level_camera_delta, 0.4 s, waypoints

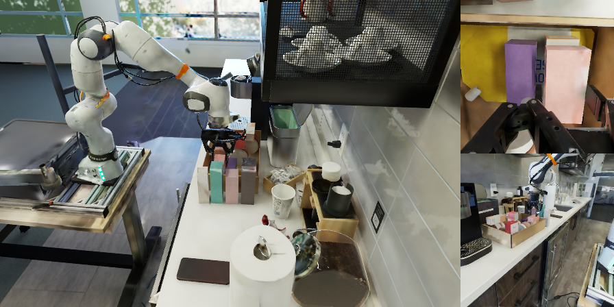R -45 742 1080, 1 100 0, -100 1 9, 52. Camera 862, 0 55 83, 100 0 0

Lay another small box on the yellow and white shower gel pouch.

R528440552499501501505
